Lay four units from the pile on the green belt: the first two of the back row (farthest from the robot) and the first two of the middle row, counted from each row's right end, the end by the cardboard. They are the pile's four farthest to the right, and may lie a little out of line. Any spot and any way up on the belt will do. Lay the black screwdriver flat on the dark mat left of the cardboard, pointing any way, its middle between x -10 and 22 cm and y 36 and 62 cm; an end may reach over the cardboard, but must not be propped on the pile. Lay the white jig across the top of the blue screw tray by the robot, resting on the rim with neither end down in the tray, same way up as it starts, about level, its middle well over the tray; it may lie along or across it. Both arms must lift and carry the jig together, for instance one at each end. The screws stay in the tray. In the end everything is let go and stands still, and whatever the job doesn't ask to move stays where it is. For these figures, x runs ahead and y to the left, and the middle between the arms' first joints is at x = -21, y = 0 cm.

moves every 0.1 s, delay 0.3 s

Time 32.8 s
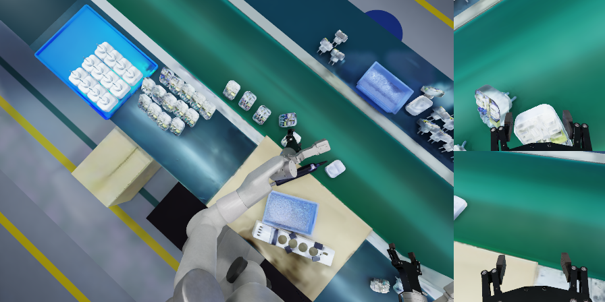C584 R662690177533559574590504457071e577682089 L581720287545569557549534420067e487679204

L498501501
hold
hold
hold
hold
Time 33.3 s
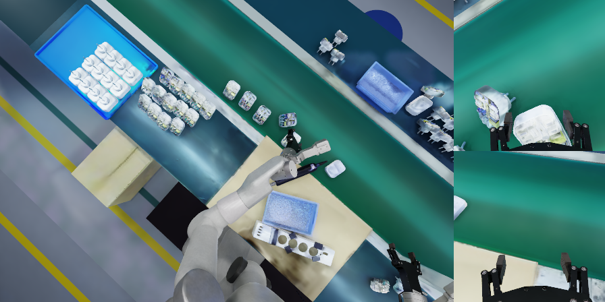C584 R662690177533559574590504457071e577682089 L581720287545569556549534420067e487679203

hold
L492483488
L484465476
L487464471497501499500
L493472470494503497500
L496484469494503497500
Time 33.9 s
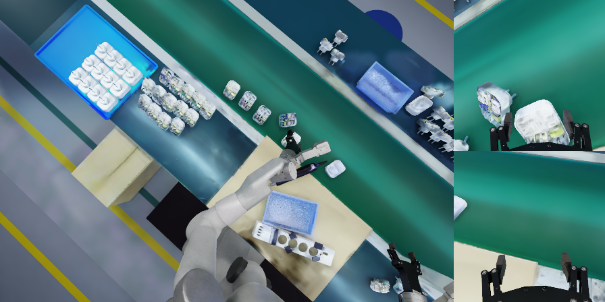C584 R662690177533559574590504457071e577682089 L578715284545569556549534420067e485680202

L495493469496502498500
L496502466493503498500
L497507464491504497500
L496510467491504497493
L496512468491504497493
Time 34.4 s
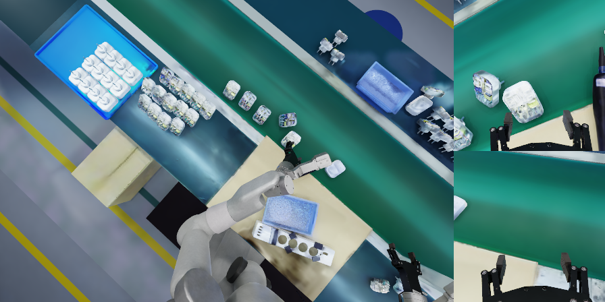C584 R662690177533559574590504457071e577682089 L574706268549572548547525415067e478681198

L496512471492503497491
L496510476494503498495e493502482
L498509480495502498500
L500504489497501499500
L499504491498501499500
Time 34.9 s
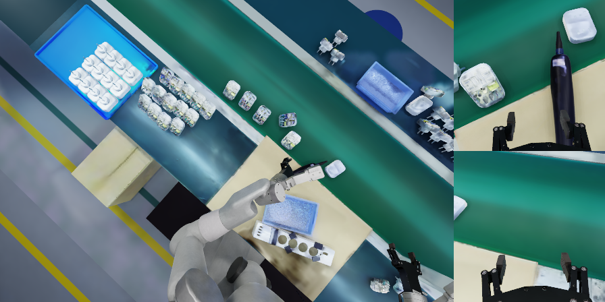C584 R662690177533559574590504457071e577682089 L573711252556576533541509409059e472682191

L500503490498501499500
L499505489497501499500
L500503491
L500503492498501499500
L500502492
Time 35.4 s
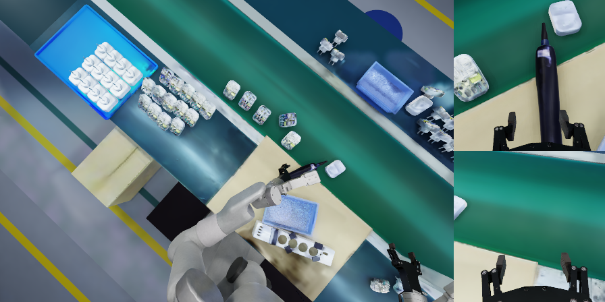C584 R662690177533559574590504457071e577682089 L572714246558577528540504408058e470683186

L500502493
L500502494498501499500
L500501496
hold
hold
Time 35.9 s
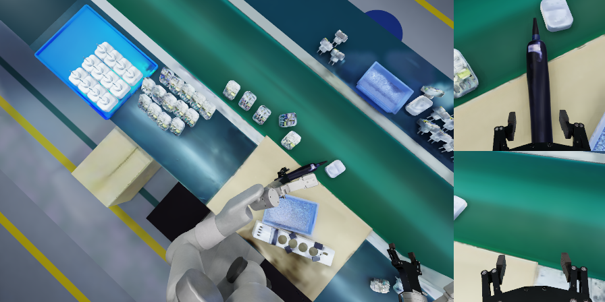C584 R662690177533559574590504457071e577682089 L572716242559577525538501408058e469683184

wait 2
L510508503
L518515506500499500500
L515510504
L512509503
L512511505
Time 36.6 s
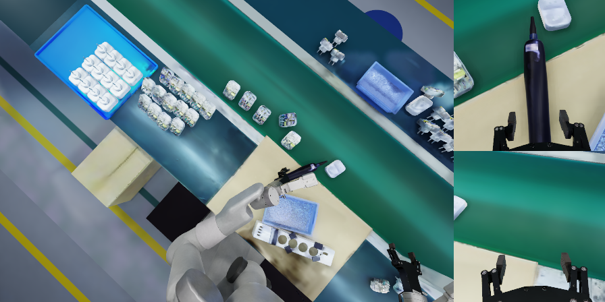C584 R662690177533559574590504457071e577682089 L573719243559577524538500408058e470683184

L512511504
L508506502
L506505502
L506505502
L506505502
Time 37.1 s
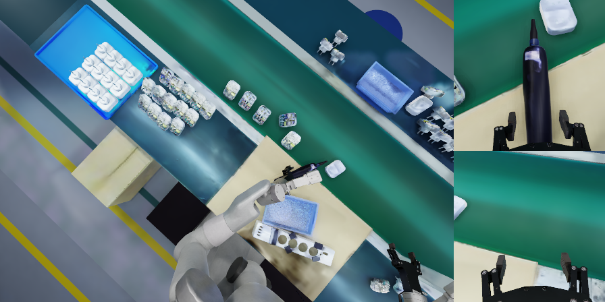C584 R662690177533559574590504457071e577682089 L579724245559577524539499408058e476684184

L506505502
L506505502
L506505502
L505503501
L503501500501500500460
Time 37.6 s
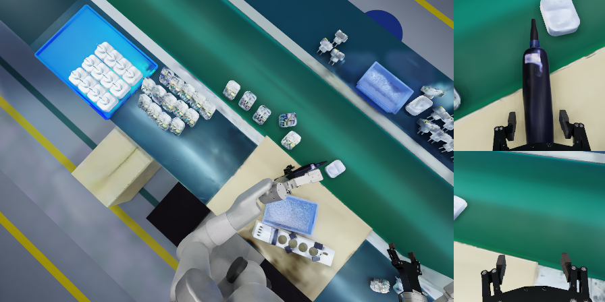C584 R662690177533559574590504457071e577682089 L581727246559577524539499408058e478684185

L502500500501500500460e498499505
L502500500500500500460e498499506
L500500500500500501464
L500500500500500501464
L500500500500500500464
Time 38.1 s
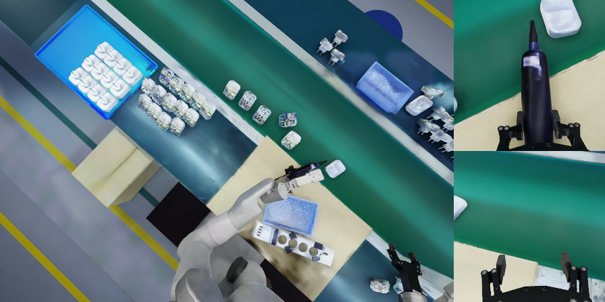C584 R662690177533559574590504457071e577682089 L583728246560576525539499408037e479684186

hold
hold
L496482505
L491465511
L486453514
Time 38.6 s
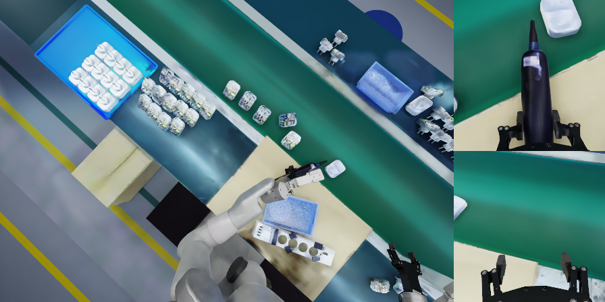C584 R662690177533559574590504457071e577682089 L583728246559577525539500408037e478683187

L480453512
L473471509
L470486509
L467498508
L468500508
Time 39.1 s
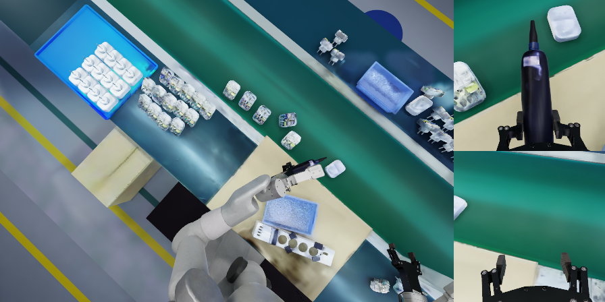C584 R662690177533559574590504457071e577682089 L575713250559577524539499408037e473682192

L467503508
L468503508
L467503508
L467502507
L467503507
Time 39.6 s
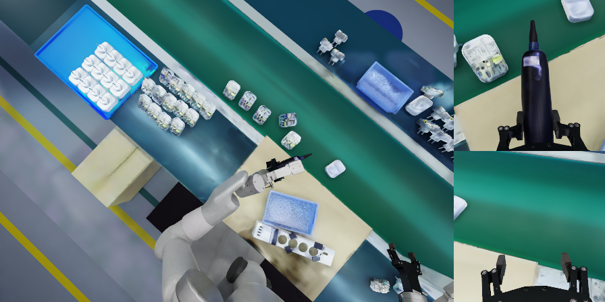C584 R662690177533559574590504457071e577682089 L558714253559577524539499408037e458678191

L468503507
L467503508
L467503508
L466504508
L467504508
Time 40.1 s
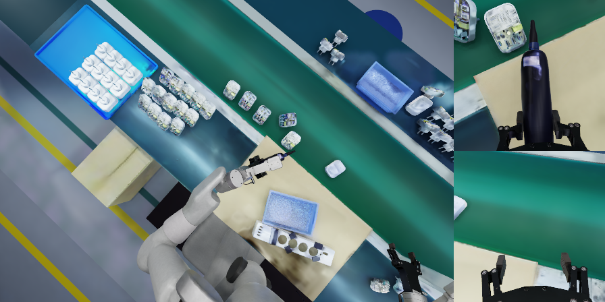C584 R662690177533559574590504457071e577682089 L541716257559577524539499408037e446673187

L466504508
L467504508
L467504508
L467503508
L467505508
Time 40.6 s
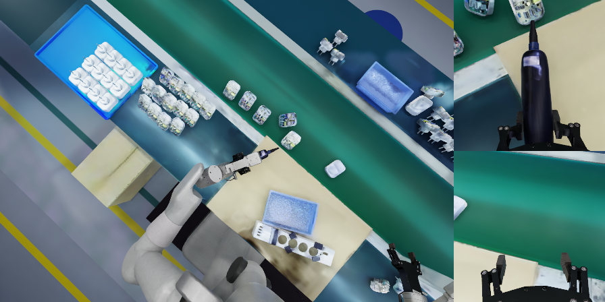C584 R662690177533559574590504457071e577682089 L524719260559577524539499408037e437667183

L470506507
L481503505
L486503504
L487504504
L487505504
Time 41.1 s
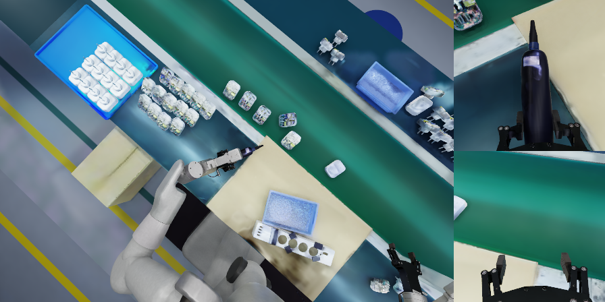C584 R662690177533559574590504457071e577682089 L509723264559577524539499408037e431662180

L490502504
L493501503
L495502503
L498503502
L499503502
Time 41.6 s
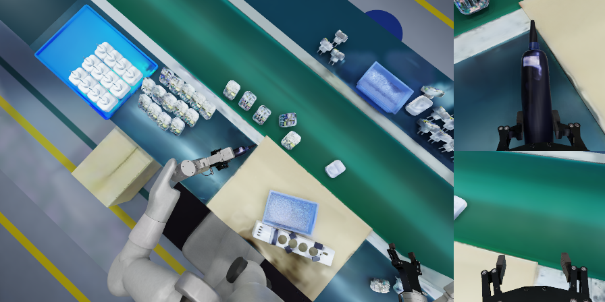C584 R662690177533559574590504457071e577682089 L502726265559577524539499408037e430661179

L500504502
L501502502
L501501501501501500518
L500501501501501500518
L500501500500500500515
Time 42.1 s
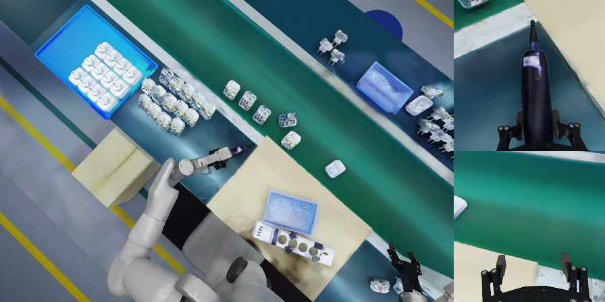C584 R662690177533559574590504457071e577682089 L501729266559577524539499408037e430661179

hold
hold
hold
hold
R495501499499496499500 L492488496
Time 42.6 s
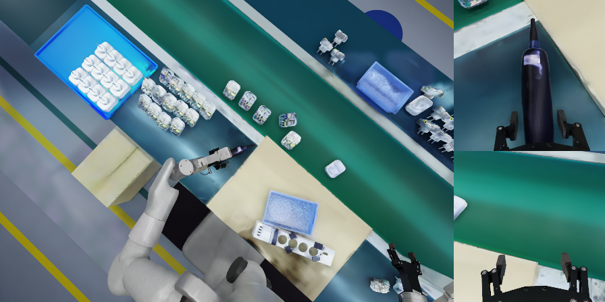C584 R662690177533559574590504457071e578682089 L501729266559577525538500408053e430661179

R490503499498492499500 L484476492
R490504498498491499500 L482477491
R488505498497490499500 L499482485499504503500
R486506497496488499500 L514484479499507505500
R484506497496487498500 L524486478499509505500
R485506497496487498500 L527490478499508505500
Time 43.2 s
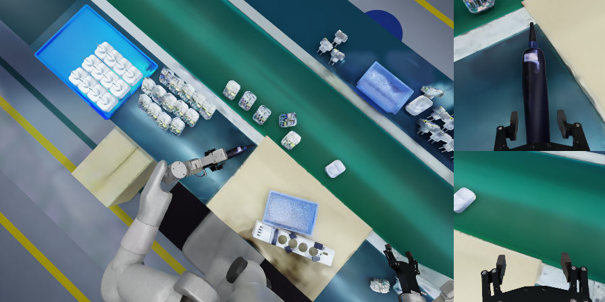C584 R658691176526560576594501467071e580680085 L497721263559577524538500407053e427657176

R484507497497487499500 L528491479499508505500
R485506497497487499500e517485477 L529490480499508504500
R484507497496487499500e520482475 L529490481500508505500
R486508494495487497500 L528490481500508505500
R485507496496486498500 L528491479499508504500
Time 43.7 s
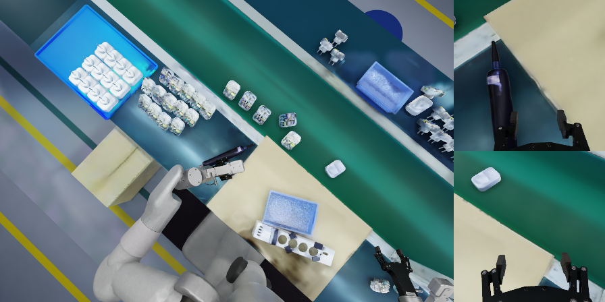C584 R650693176509563577599498490071e585676077 L509715252555583515525501403053e425654180

R484507497496486499500e520481483 L528491479499508504500
R485506497496487498500e522478482 L527492478500509505500
R487508494495487497500 L526492478500509505500
R485507496496487498500 L525493476500508504500
R485506497497487499500 L525494475500508504500
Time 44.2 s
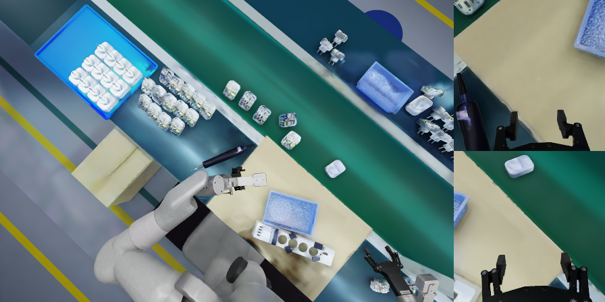C584 R641695175493568573599495514071e594668068 L522711241548587506511501401053e427655192

R485505498497487498500e524475490 L524495473499508504500
R486505498496487498500e527471489 L522495473500508504500
R488508494495487497500 L521497472500507504500
R487506496496487498500 L519498470499506505500e516447573
R486506497497487498500e520479500 L515500472501506508495e526447574
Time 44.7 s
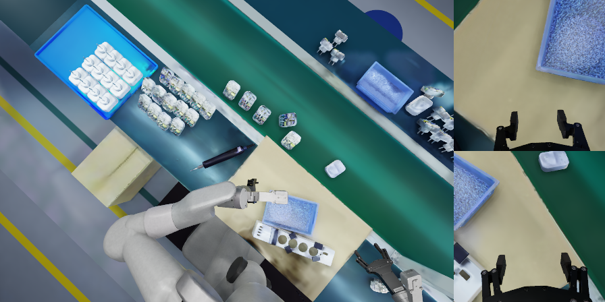C584 R633698174478572566593494537071e603659064 L534708228541591499497500400053e433655206

R487505498497487498500e522476501 L513501470501506509495e536456566
R487507495496487497495 L509503468502506510494e542468554
R484507497497487498495 L509503468502507509500e545480542
R482508498497487498492e515487507 L511502467502508506500e545492530
R482508498497487498494e516485508 L515501469502507503500
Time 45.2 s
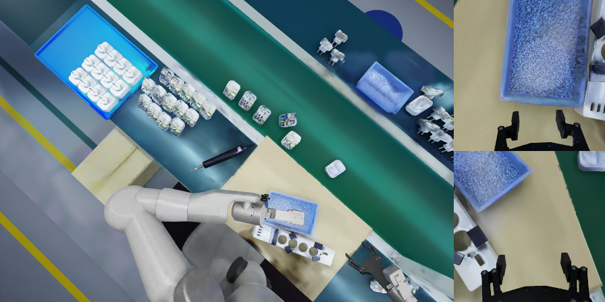C584 R625702172466577555581494559071e612650064 L544708212537592491487496401049e443645227

R485507496496487497492 L514502468500506503500
R484507497497487498494 L513504466499507503500e540509509
R482507500498487498492 L513504467499507503494
R481508500498487498494e512494513 L512503467499506503494
R488504501499492499500e513487508 L508502480500504502500e530496507
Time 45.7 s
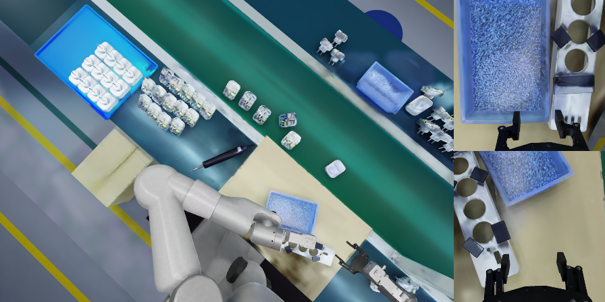C584 R616706170457581540564496577060e618646067 L550710196527596489477496403046e463643239

R494503499498493498494 L507502482500503502500e530490508
R492504499498492499495 L507502482500503502500
R488505500499492500500 L508502479500504502500
R493503501500495499500e508490505 L505501488e522489505
R495502500499496499495e510486505 L504501491500502501495e521484507
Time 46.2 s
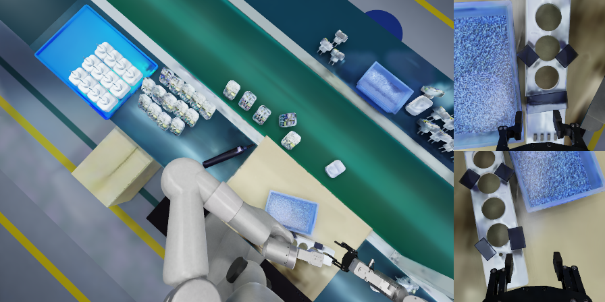C584 R608710169453583529549498587051e622644072 L554711183521597487469494405041e480643242

R499501498499496498495 L504501492500502501495
R496501500500496499500 L504501489
R495503499499497500500 L503501491500502501500e518488503
R495502500499497500500e507492506 L502501493e518484504
R496502500499497500500e508489506 L503500495
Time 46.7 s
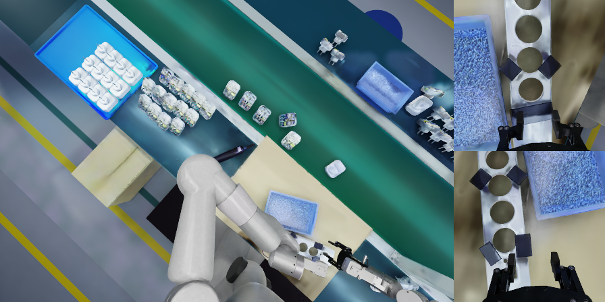C584 R605711169451584523541498591046e625642075 L556712176518597485466492406037e491640243

R500500500500497499500 L502501494500501501500
R499500501500498499500 L502501494
R498502500 L502501495500501500500e512488501
Re504494503 L501501497e509488502
Re504494502
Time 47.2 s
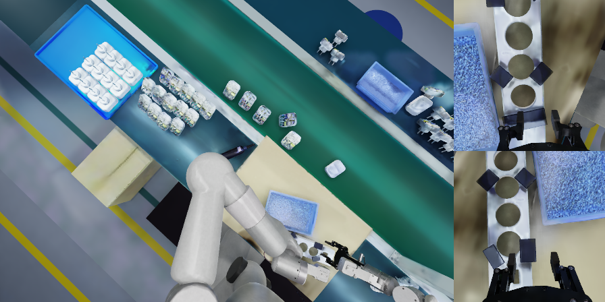C584 R602712169450584520536500593045e627640077 L557712173517597485464492407037e497637243

R502499500
hold
hold
hold
R496508499500499500500 L503510497
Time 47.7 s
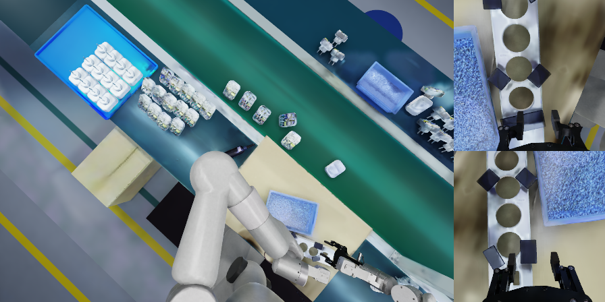C584 R602713169450585519536500593045e628639078 L558712172517597485463492407037e500635244

R492515498 L506518495
R490516498 L503517493
R492513500 L501514495
R493511501e503498505 L501513496e508499498
R494510501e504496505 L501511496e509497499
R498505501 L502507499
R499504501 L501506499
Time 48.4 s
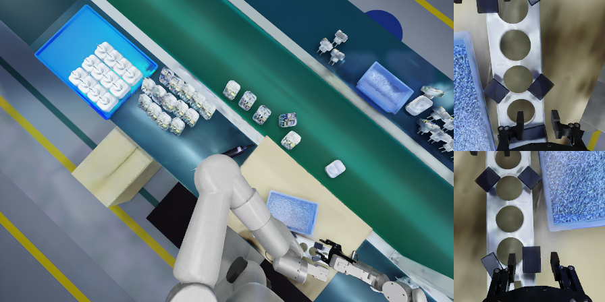C584 R599719169450585519535500594045e627641078 L560719170517597485463492407037e502638242

R497505501 L500506499
R497506501 L500507498
R496507501 L500507498
R496507501 L500507498e505499499
R497505500500499500460e503496504 L500504498499500501463e505497500
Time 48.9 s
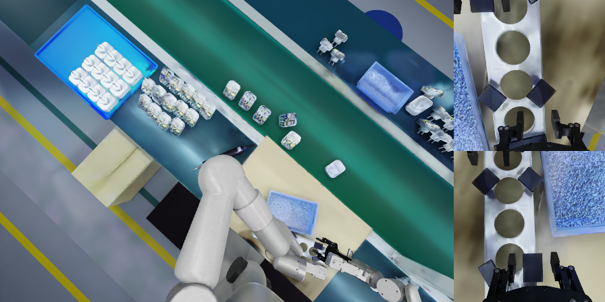C584 R597721169450585519535500594045e628640080 L561723170517597485463493407037e505638241

R499503500500500500460e504494504 L501501500500500500463
R502500501500500499468 L500500500500500500476
R502500501500500500475 L500500500500500500486
R502500501500500500476 L500500500500500500486
R502500501500501500476 L500500500500500500486
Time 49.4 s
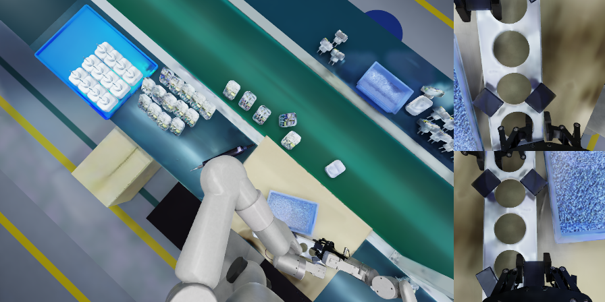C584 R595723169450585518534500594026e629640081 L561725169516597485463492407015e506638241

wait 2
R500496498 L498497497
R499493495 L497493494
R499480494 L497480493
R500469496 L498469495
R502463502 L501462500
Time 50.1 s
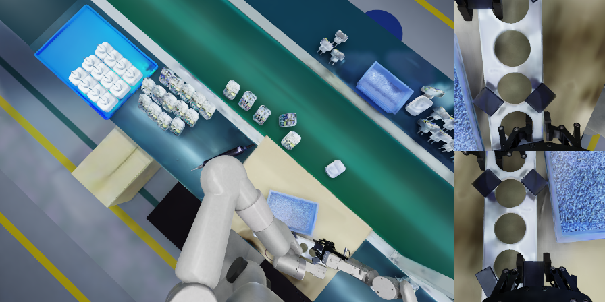C584 R595723169450584518535500594025e629639081 L561724169517598485464492407015e506638241

R502461506 L501460504
R503475520501498499490 L502474516500499499490
R503491533501497499490 L502489527500498499490
R502498525 L501498520
R501500524e507499525 L500499519499498500490
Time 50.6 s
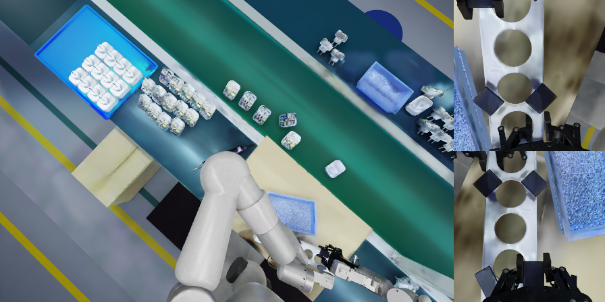C584 R595708169449584518534501594025e630634079 L560710169516598485464492407015e506630243

R501502530500498499490e508499534 L500500526499498500490
R502500525 L501500520e489485505
R502500525500498499490 L500500520499498501490e491483505
R501501531500498500490 L500500527499498501490
R500501524 L499500520
